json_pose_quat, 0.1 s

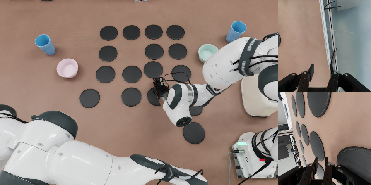R 363 -61 29, 78 27 -56, -58 -1 -82, 21. L -206 -147 119, 19 -2 -98, -97 13 -19, 42. Camera -90 17 1032, 36 1 -93, -1 -100 -2
{"right": {"position": [0.363, -0.061, 0.029], "rotation": [0.407, -0.671, 0.573, -0.237], "gripper": 0.021}, "left": {"position": [-0.206, -0.147, 0.119], "rotation": [0.066, -0.655, 0.750, -0.069], "gripper": 0.042}}

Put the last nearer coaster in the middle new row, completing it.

{"right": {"position": [0.346, -0.070, 0.044], "rotation": [0.405, -0.667, 0.575, -0.244], "gripper": 0.022}, "left": {"position": [-0.192, -0.197, 0.107], "rotation": [0.067, -0.657, 0.747, -0.072]}}
